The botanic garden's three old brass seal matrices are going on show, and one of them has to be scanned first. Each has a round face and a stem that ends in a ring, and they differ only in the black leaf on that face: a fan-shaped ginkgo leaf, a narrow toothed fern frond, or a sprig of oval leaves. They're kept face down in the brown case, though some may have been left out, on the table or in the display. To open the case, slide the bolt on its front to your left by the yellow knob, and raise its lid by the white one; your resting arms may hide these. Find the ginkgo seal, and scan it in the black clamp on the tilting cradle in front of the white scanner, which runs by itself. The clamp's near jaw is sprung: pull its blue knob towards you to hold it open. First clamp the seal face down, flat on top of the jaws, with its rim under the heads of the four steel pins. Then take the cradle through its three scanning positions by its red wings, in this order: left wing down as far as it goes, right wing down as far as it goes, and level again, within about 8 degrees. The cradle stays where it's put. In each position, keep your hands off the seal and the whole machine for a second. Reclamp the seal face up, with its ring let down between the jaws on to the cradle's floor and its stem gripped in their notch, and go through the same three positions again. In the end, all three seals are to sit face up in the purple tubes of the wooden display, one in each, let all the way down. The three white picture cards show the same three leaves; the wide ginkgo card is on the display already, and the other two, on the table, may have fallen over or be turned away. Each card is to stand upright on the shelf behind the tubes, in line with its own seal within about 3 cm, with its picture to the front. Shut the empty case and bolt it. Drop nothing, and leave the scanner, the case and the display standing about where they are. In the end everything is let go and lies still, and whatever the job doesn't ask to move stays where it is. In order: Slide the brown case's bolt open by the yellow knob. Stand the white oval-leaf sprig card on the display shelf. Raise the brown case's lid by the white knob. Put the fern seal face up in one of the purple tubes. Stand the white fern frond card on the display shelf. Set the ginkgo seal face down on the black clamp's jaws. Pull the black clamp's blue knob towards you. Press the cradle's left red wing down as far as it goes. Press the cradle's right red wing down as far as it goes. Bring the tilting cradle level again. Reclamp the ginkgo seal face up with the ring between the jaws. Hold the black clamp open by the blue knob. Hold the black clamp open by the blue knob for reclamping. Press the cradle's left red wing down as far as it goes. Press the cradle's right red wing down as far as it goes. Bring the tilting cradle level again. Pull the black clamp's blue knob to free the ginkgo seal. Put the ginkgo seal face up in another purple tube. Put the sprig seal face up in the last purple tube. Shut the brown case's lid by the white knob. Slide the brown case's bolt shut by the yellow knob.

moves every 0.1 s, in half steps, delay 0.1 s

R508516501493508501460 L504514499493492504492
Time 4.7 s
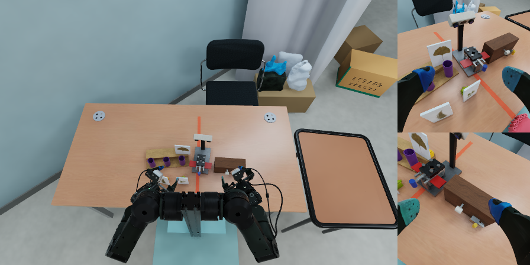C560 R537778349462547580586487549093e557737258 L462769347559530574579497438093e423737258

R517534502484516500460 L512528495482484507492
R521546501482524500460 L522534492477478506500
R523550502480526501469 L523534494476476509500
R523554502478528502481 L523536494475476507500
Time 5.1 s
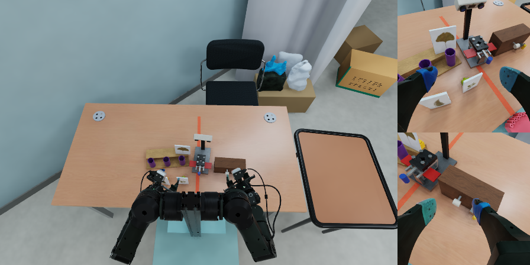C560 R540784349471554579591491540042e555739258 L463776346547544577586495450085e427738257

R525552505478528502493 L523534494477476506500
R524554504478528502500 L523536494475474507500
R525554502478528502500 L525536495475474507500
R524554501477528503500 L526534497477476506500
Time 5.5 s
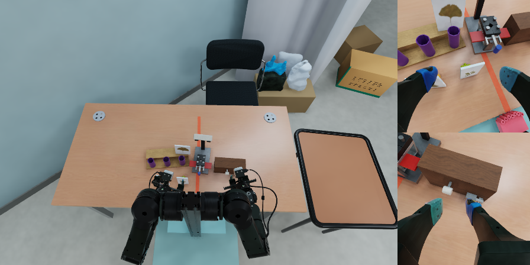C560 R544794350486565574597497522029e551744261 L466785345528561574595495468085e436743256

R523552502478526502500 L525534495478478508500
R513534503487516500500 L517522496485486504500
R510528500487512500500 L516518497487488503500e504516517
R513530500487514500500 L512522495485486504500e499518521
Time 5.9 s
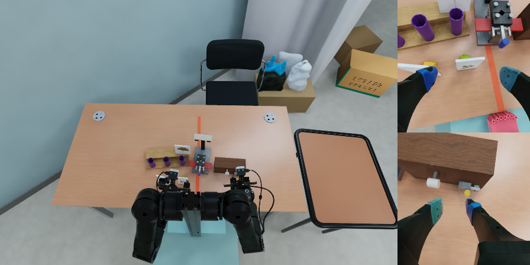C560 R548802350495574567600500508029e548748264 L469790344515572568598496483085e445747259

R511530501488514502500 L516522494487490503500
R507526499490512500500 L512518495488490505500
R507520499490510500500 L513514497491492502500
R507518499491508502500 L512512498493492501500e491512520
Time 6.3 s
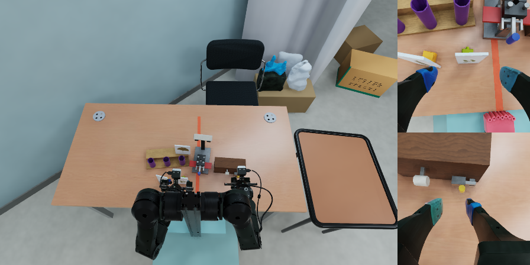C560 R550806350500578563600500499029e547750267 L470794344506578563600499491085e446750262

R508518501493508501500 L507512496491492502500e485514523
R507520499493510501500 L509512498493496504500
R506518498493508501500 L510512497493496504500
R503512497494504499500 L507508496494496502500
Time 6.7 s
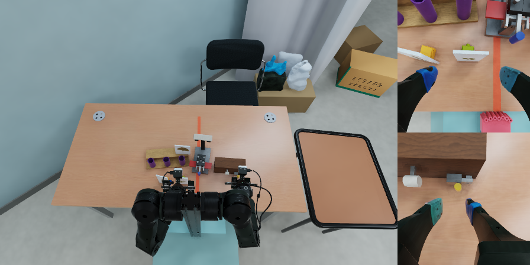C560 R551809350503580559600501494029e546751269 L471797344501581559600501497085e446752265

R502508499 L507502499
R499506498 L504500499
R499506498 L505500496
R500504497 L505500496
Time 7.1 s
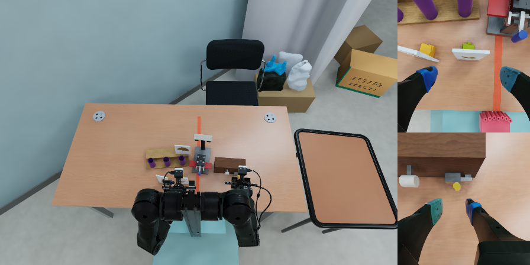C560 R552810350504581559600500493029e546752270 L472797344500582557600502498085e447753266

R500504497 L506500498
hold
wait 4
R502512509 L500514510500504500500
R503522516 L501526520
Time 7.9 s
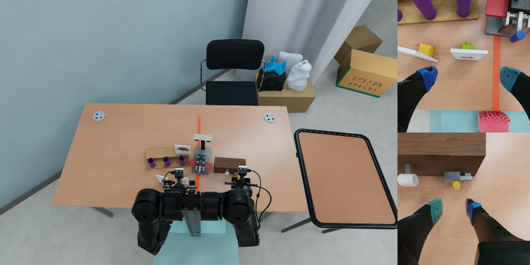C560 R552810350504582558600500492029e546752270 L473798343501582557600501498085e447753267

R503530526 L499540534501506502500
R501536530 L499550540e488520546
R499534527 L498544535e486516543
R500528518 L494534528
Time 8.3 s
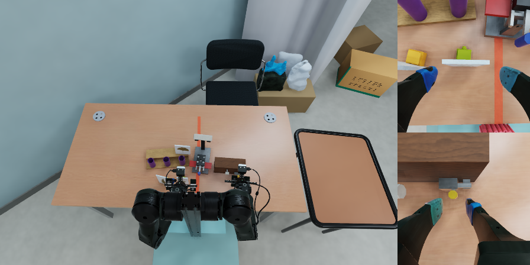C560 R553817354505582557600500491029e545754276 L474806349503582557600500495085e447756272

R499514511500500500471 L496518517501502502460
R499504506500500500471 L497506505500502500460
R497500503501500502485 L498498504502500499460
R501500502501500502489 L498498504503500500460
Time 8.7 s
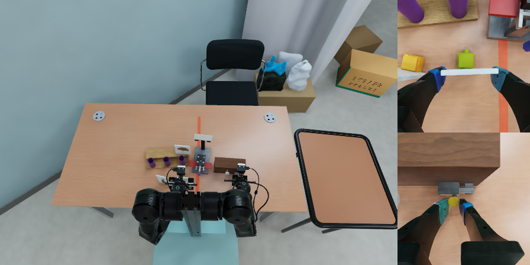C560 R552819356505582557600500492012e544755279 L474809351503582557600500494060e447757276

R501500502500500500489 L495498504501500502460
R501500502500500500489 L497500503500500500460
L497500503
L497498503
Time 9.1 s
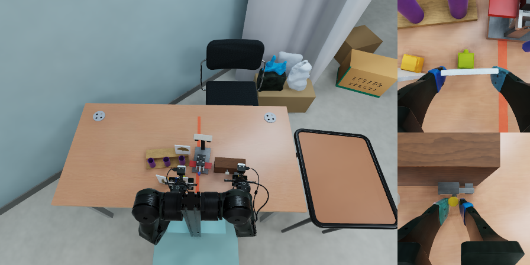C560 R552819356505582557600500492012e544755279 L474809351503582557600500494060e446757276

R490500503
R477500503
R465498505
R464500506
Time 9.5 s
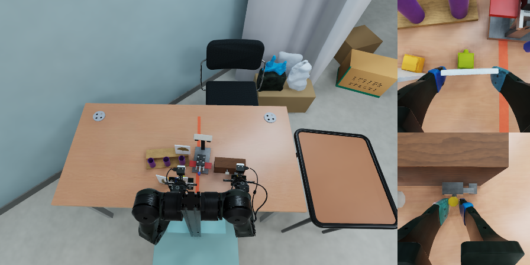C560 R550819356505582557600500492012e544756279 L473809351503582557600501494060e446757276

R478498505
R490498503 Le489500506
R491498505 Le489500506
R491498505
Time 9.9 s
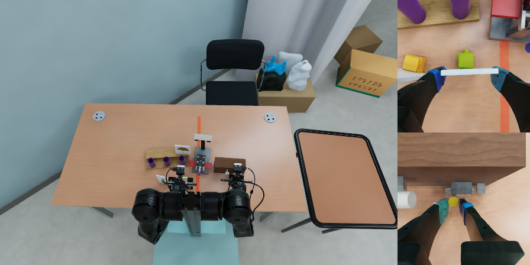C560 R548819357506582557600499491012e542756279 L473809352502582557600501494060e445757276

R491498505503500503518
R491498505503500503518
R491500502501498502513
hold
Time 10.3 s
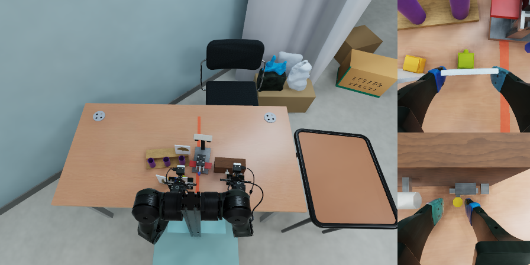C560 R547819357505582557600500491028e542756279 L473809352503582557600501494060e445757276

hold
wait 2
R501488492
R500478484
R488458479500502500514
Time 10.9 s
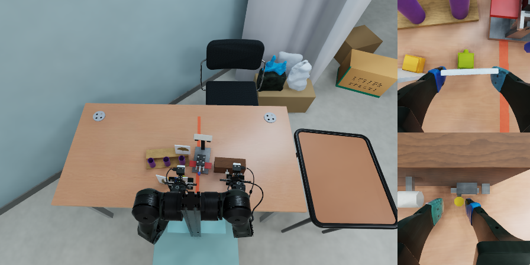C560 R546817356504581558600500492028e542756277 L473809352503582557600501494060e445757276

R481450480500502500514
R486460486500502500508
R484472493
R481476495
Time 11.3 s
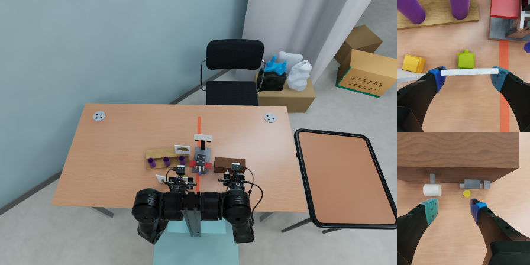C560 R543810354504582558600500492041e541754273 L473809352503582557600501494060e445757276

R477478498
R480482498
R485486497
R489492496
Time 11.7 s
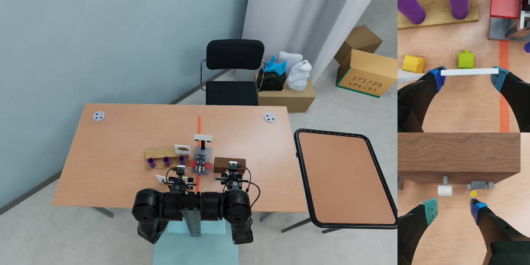C560 R539805354504582558600500492041e540754273 L473809352503582557600501494060e445757276

R492494496
R491492495
R489490496
R489490496e507496496
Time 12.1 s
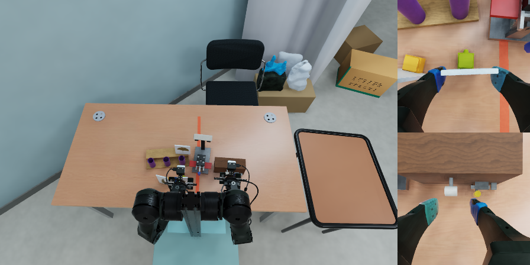C560 R537804354504582558600500492041e540755273 L473809352503582557600501494060e445757276

R493496495e510496497
R499498496
R505500496
R505500496
